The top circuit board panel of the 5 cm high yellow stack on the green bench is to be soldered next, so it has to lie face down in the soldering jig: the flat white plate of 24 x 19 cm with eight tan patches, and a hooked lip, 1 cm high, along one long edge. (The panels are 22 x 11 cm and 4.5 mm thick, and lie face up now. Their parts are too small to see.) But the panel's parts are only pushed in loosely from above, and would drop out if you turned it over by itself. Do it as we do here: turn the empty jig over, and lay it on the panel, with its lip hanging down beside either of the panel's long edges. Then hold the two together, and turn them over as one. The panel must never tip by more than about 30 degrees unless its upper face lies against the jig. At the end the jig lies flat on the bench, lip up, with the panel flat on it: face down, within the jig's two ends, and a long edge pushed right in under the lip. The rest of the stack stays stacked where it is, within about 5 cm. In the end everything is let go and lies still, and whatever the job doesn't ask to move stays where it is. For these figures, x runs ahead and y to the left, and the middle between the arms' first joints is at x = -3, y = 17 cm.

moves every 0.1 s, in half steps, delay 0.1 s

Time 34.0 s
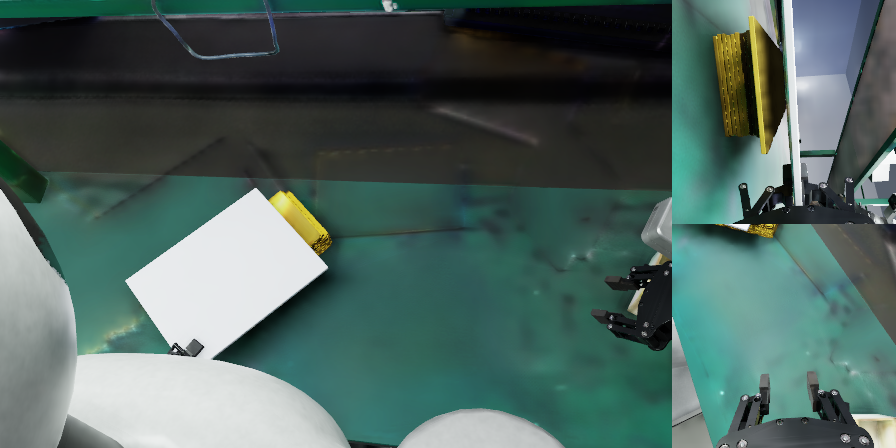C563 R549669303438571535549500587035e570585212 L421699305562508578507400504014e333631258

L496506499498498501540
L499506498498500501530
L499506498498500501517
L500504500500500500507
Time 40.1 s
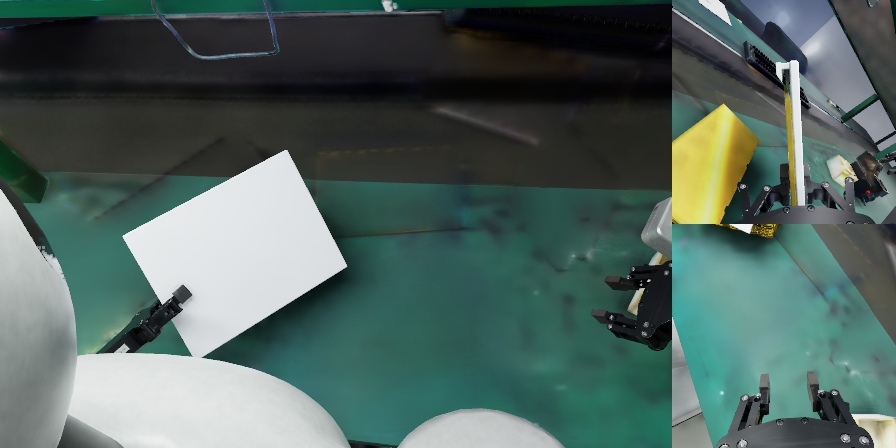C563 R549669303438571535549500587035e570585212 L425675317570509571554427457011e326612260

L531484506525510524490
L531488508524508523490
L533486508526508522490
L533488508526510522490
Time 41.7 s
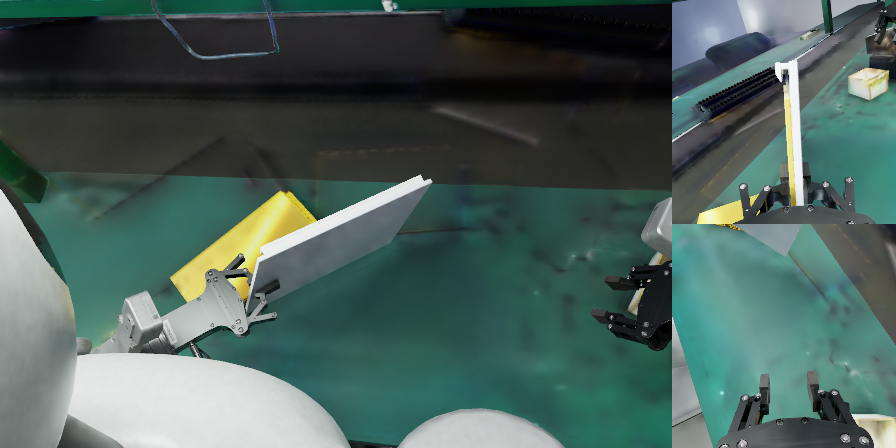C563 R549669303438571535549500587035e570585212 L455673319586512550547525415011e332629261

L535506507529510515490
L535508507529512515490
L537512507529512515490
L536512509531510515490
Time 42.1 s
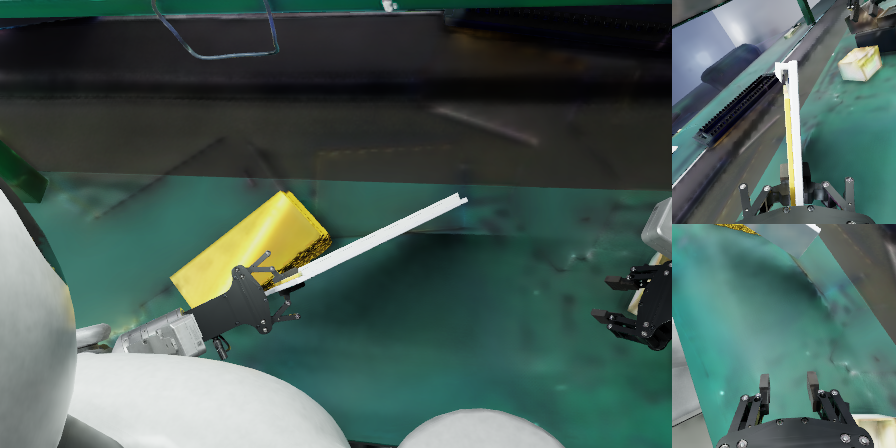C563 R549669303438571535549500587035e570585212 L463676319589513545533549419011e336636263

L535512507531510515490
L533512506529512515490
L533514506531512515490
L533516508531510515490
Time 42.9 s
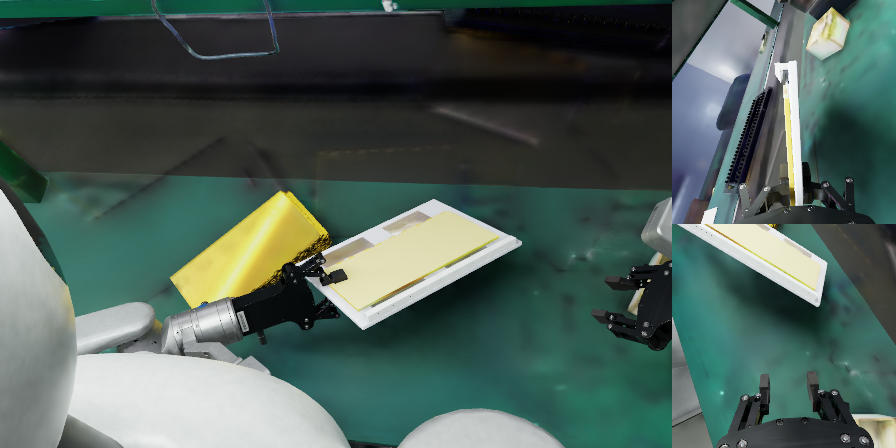C563 R549669303438571535549500587035e570585212 L475684320592517535504585448011e345646269

L526524506530510513490
L526524504532512512490
L524526504532512512490
L522528505530510513490
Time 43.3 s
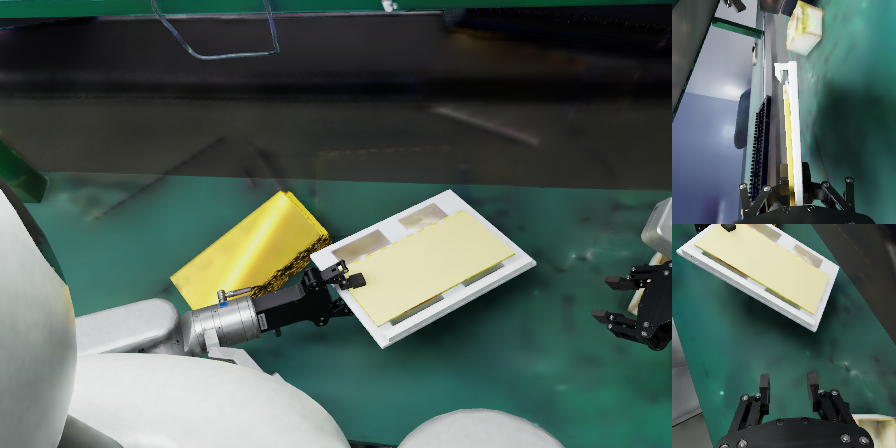C563 R549669303438571535549500587035e570585212 L480690320593519531490595470011e349649273

L519532503530510513490
L518534504532510512490
L511534503518506506490
L505532503
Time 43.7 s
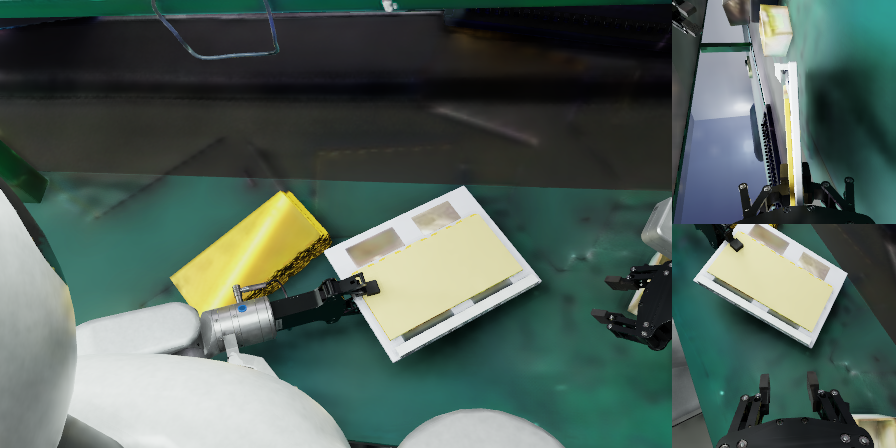C563 R549669303438571535549500587035e570585212 L483697321593522529480597489011e353651275

L502534499
L502536499
L504526499
L504516499
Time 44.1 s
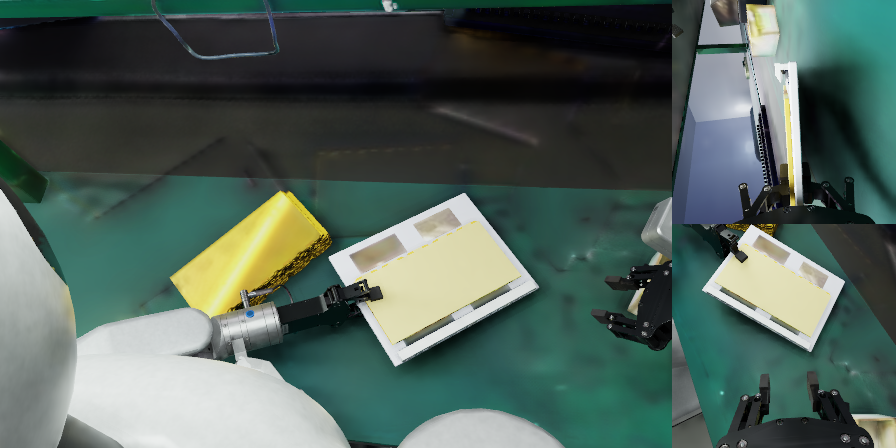C563 R549669303438571535549500587035e570585212 L483705321593522529480597490011e356654276

L503508497
L501506498
L499504490505502503540
L495502481508502508540
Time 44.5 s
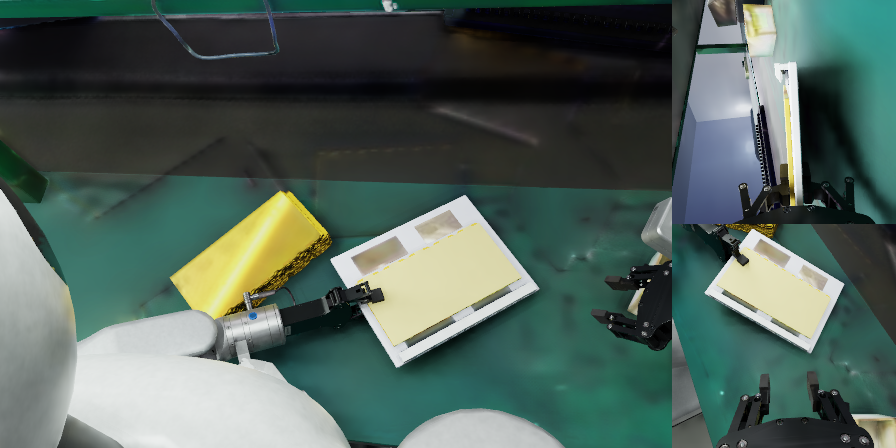C563 R549669303438571535549500587035e570585212 L483706321593522529479598492018e356654276

L494500485501502512540
L496500491494502516532
L498498499493500520519
L500498500494500524509
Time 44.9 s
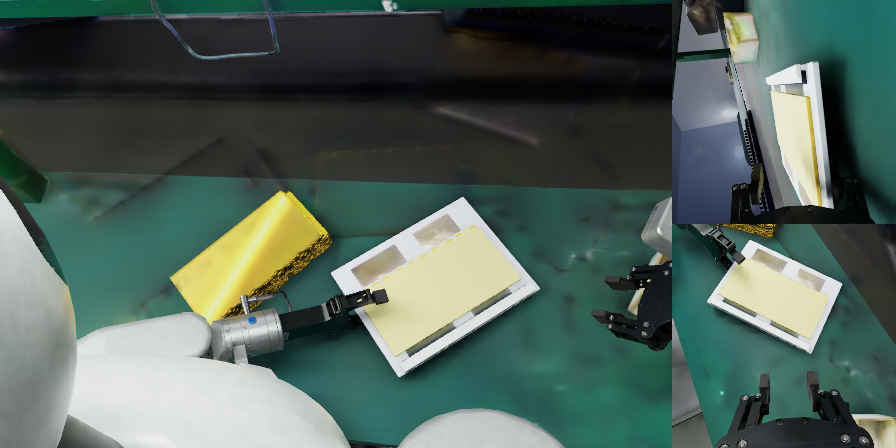C563 R549669303438571535549500587035e570585212 L482708318589535528466594490068e355652277

L502500501493500527500
L505500503491500527500
L505498503492500525500
L502498501493502522500
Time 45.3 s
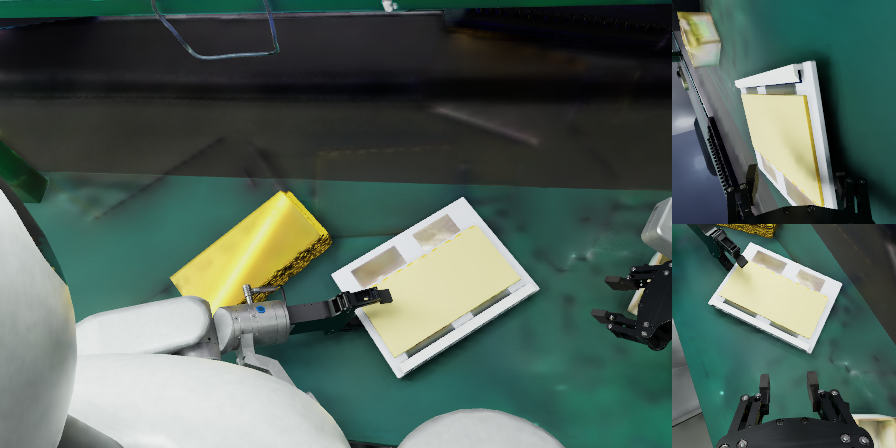C563 R549669303438571535549500587035e570585212 L481709318579556525447583484070e355652280

L496500499495502520500
L493500498496500516500
L486500493495500512500
L481498490496500509500
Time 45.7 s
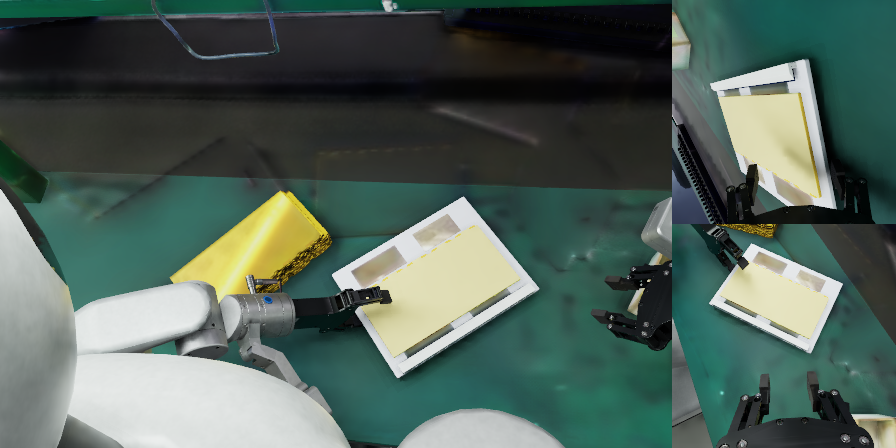C563 R549669303438571535549500587035e570585212 L479710317571567522436574481070e357651283

L484480496497500511500
L493462498495500514500
L523460523498496509500
L548470541499494504500
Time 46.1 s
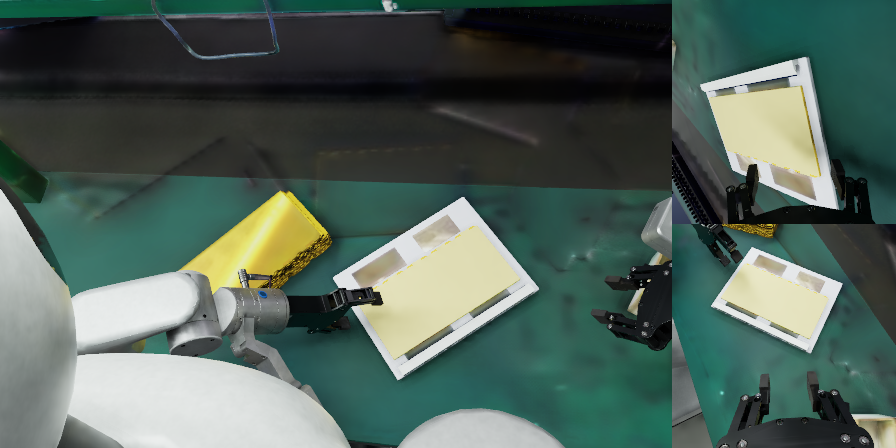C563 R549669303438571535549500587035e570585212 L478705318564574521430568478070e359651286

L537486532
L533496539500494500500
L536506552500488500500
L539502556499488498500
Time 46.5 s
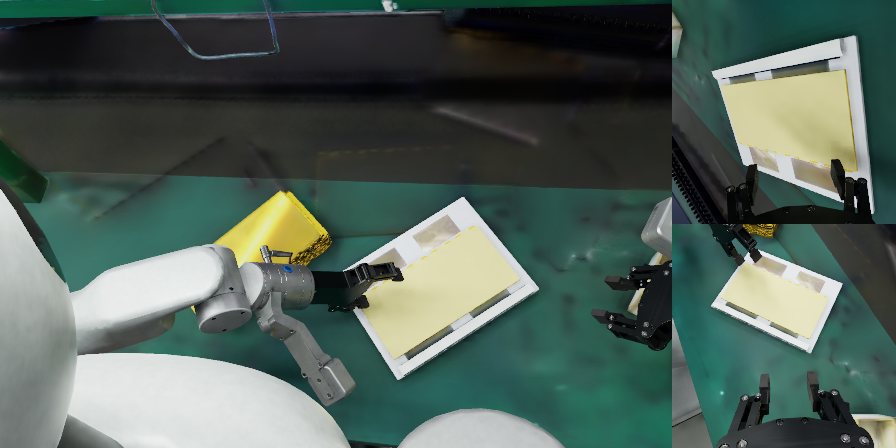C563 R549669303438571535549500587035e570585212 L486703327562574524430567474070e368654292

L539506554500490500500
L540506558500490500500
L538504552500490500500
L523502531500494500500
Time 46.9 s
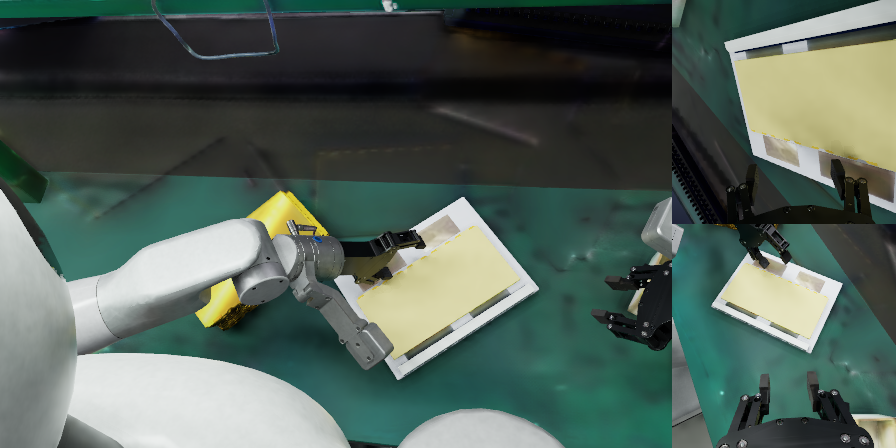C563 R549669303438571535549500587035e570585212 L493704337560574529432567469070e377655296

L519502524500496500500
L518504528500494500500
L520502528500494500500
L516502523
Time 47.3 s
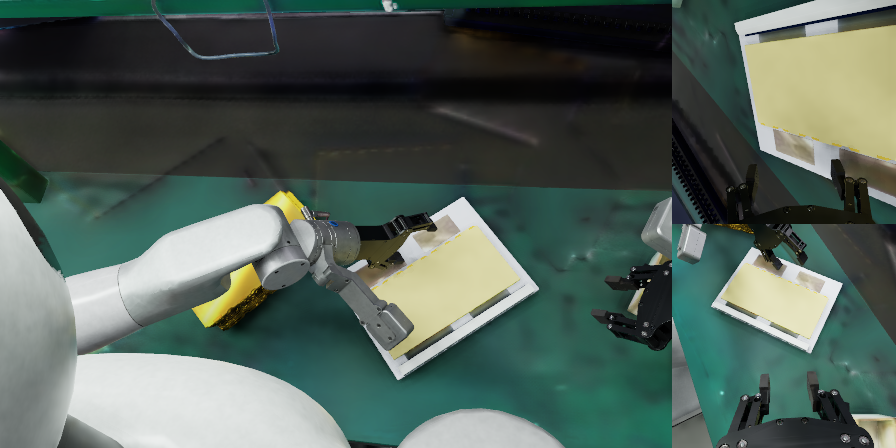C563 R549669303438571535549500587035e570585212 L497705342559575531433567466070e382655298

L513502517499496498500
L510502516
L512502513
L512500513500498500500
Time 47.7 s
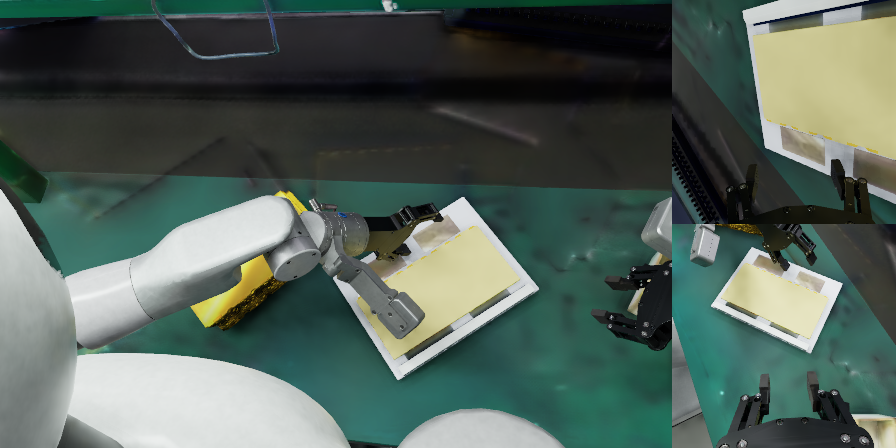C563 R549669303438571535549500587035e570585212 L499705345559574532434567465070e386655299

L510500514500496500500
L507502511
L503502505
L501502504
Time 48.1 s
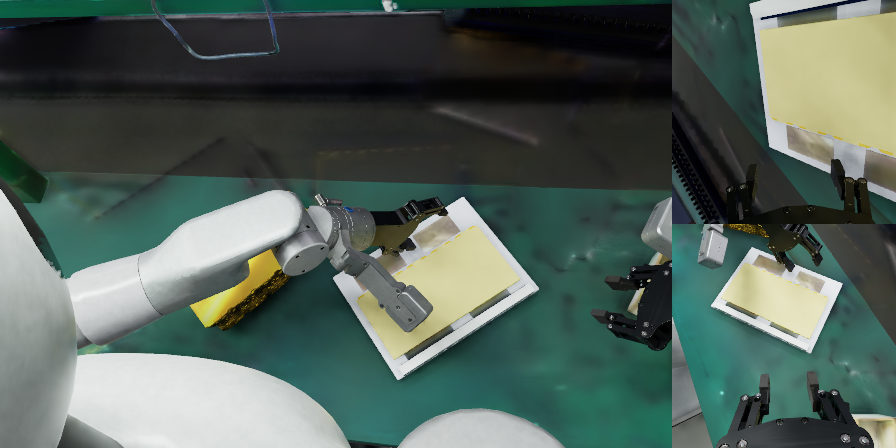C563 R549669303438571535549500587035e570585212 L500705347558575532435567464070e387655299

hold
hold
hold
hold
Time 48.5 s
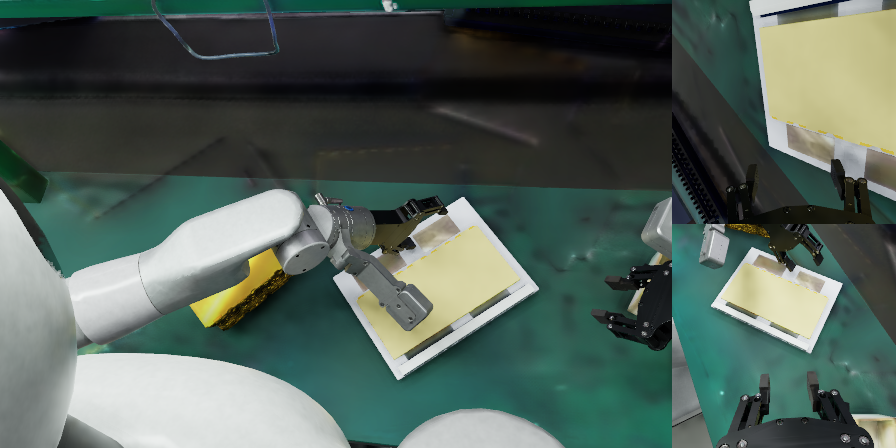C563 R549669303438571535549500587035e570585212 L500705347558574533435567464070e388655299

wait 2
L499512496500498500500
L497524495500494500500
L496526493
L498520494
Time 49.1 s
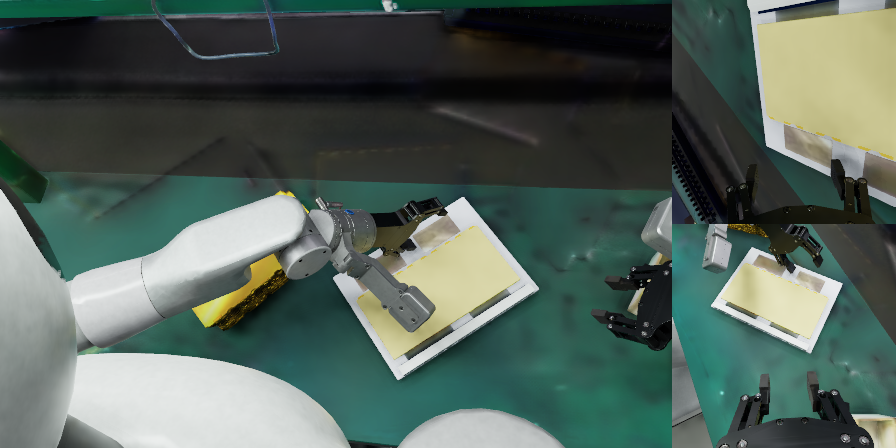C563 R549669303438571535549500587035e570585212 L500708347558574534436567462070e388656299

L501510496
L500508494
L505504486
L510504481
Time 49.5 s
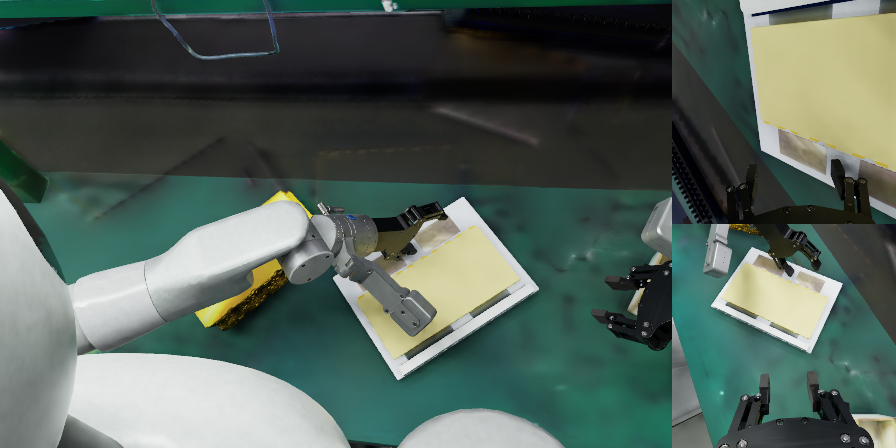C563 R549669303438571535549500587035e570585212 L500709347557574535436567462070e388656298

L512502476
L512502474
L512502474
L513502472
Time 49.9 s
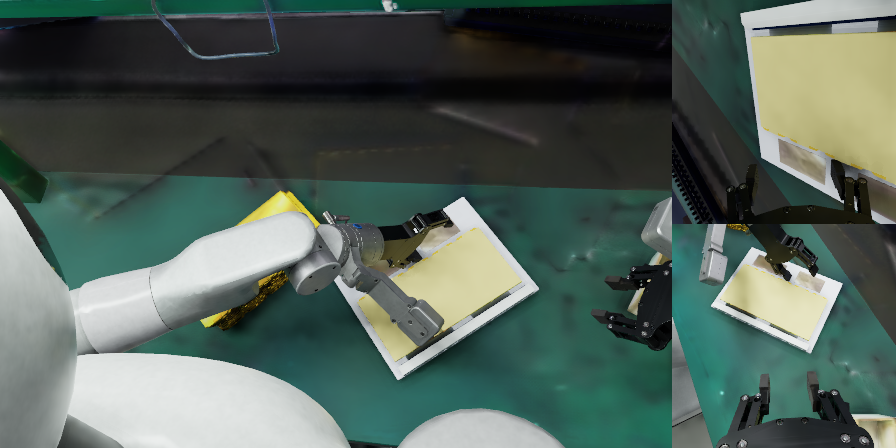C563 R549669303438571535549500587035e570585212 L503709343557574535436567462070e389657297

L513502472
L513502472
L507500486
L499500496
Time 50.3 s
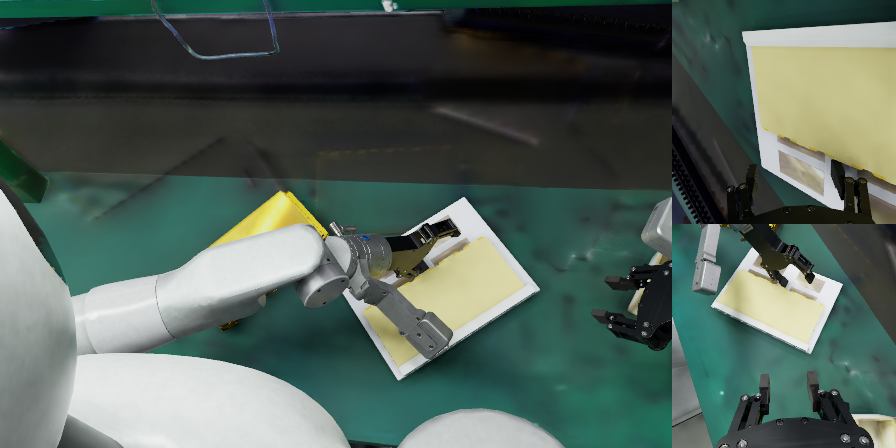C563 R549669303438571535549500587035e570585212 L505710340557574535436567462070e390658297

L497486503
L494472508
L481444499
L468426488
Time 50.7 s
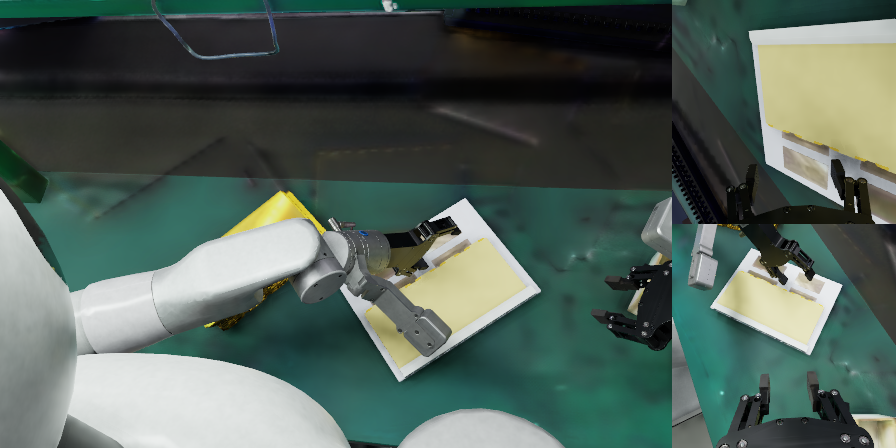C563 R549669303438571535549500587035e570585212 L503704339557575534436566462070e388656298

L464418482
L464416482
L466416482
L467416484
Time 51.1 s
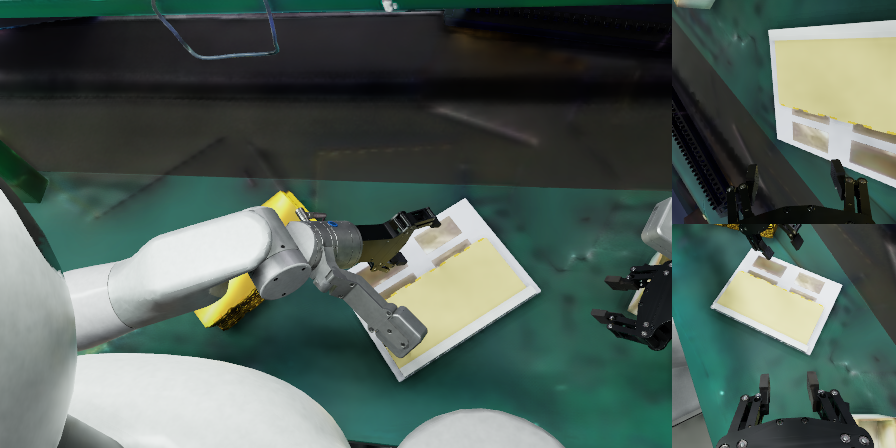C563 R549669303438571535549500587035e570585212 L497690335557575534436566462070e383654300

L480450493e477474524
L494482500e488482518
L496498501
hold
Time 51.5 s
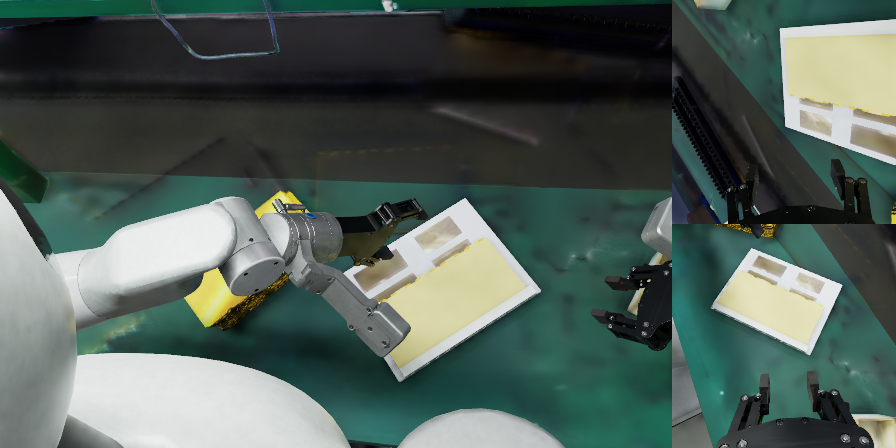C563 R549669303438571535549500587035e570585212 L493681334557574534436567462070e379650304

hold
hold
hold
hold
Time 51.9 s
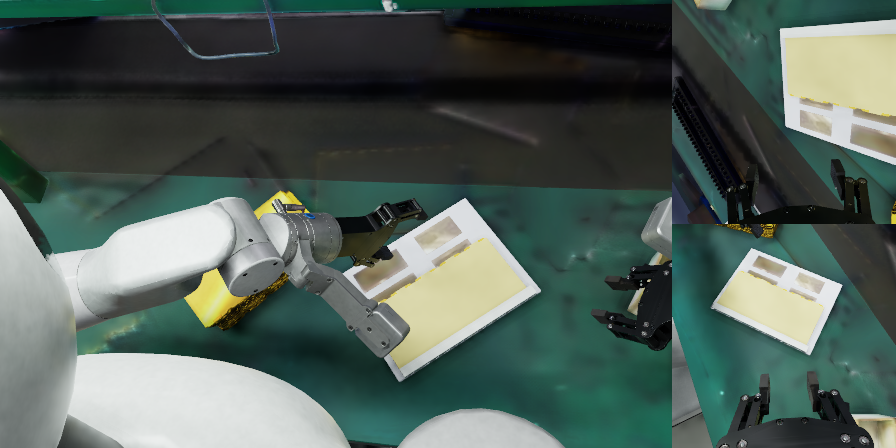C563 R549669303438571535549500587035e570585212 L493681334557574534436567462070e379650304

hold
hold
hold
hold
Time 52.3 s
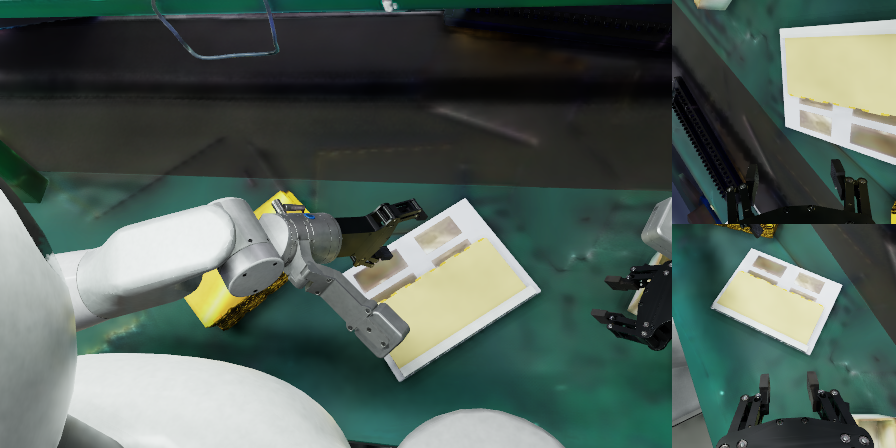C563 R549669303438571535549500587035e570585212 L493681334557574534436567462070e379650304

hold
hold
hold
hold
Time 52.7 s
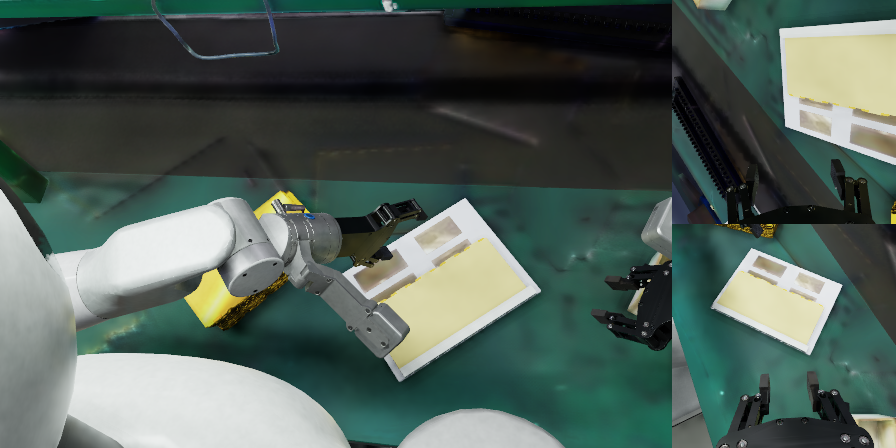C563 R549669303438571535549500587035e570585212 L493681334557574534436567462070e379650304

done
